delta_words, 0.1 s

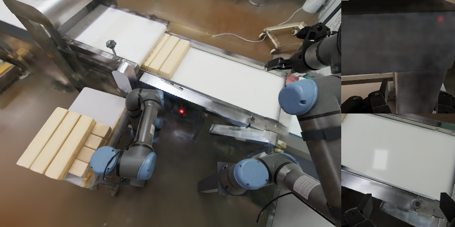R 440 493 451, 4 87 49, 100 1 -10, 88. L -324 1281 622, -85 37 36, 39 -1 92, 52. Camera 920, 2 89 46, 100 -2 0

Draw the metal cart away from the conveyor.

L left 3 down 2 tipaway 0 close 1
